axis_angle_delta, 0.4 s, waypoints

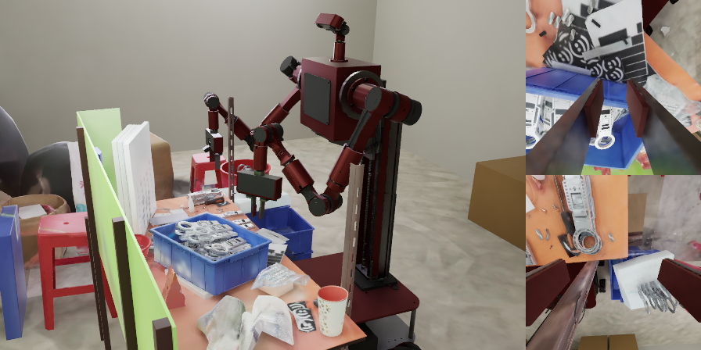R 394 -433 166, 0 -2 -100, 0 -100 2, 92. L 405 203 176, 7 6 -100, -64 77 0, 24. Camera 940 1741 917, -32 -88 -34, -94 34 0

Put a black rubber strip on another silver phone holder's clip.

right position: 0.0 0.0 0.0
left position: -5.4 -1.6 -7.9; rotation: -0.01 0.12 -0.99 37.8; gripper: 2.2
